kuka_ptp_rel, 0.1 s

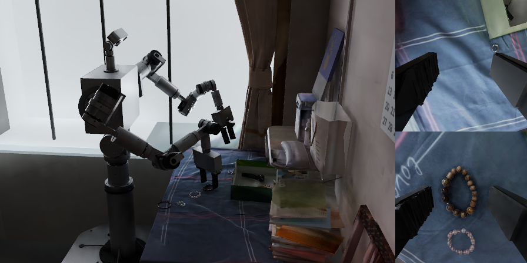R joints 151 -101 -105 -58 22 100 -1, 384 -39 35, 9 9 -99, 74 -68 0, 68. L joints 43 76 -58 -101 -36 100 -44, 465 250 143, 32 -13 -94, -35 -94 1, 64. Camera 512 -1773 921, -10 93 -34, 99 11 0

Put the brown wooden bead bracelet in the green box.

R: PTP_REL {A1 -0.15, A2 0.01, A3 -0.13, A4 -0.02, A5 0.08, A6 -0.23, A7 -0.44}
R: GRIP(67.0)
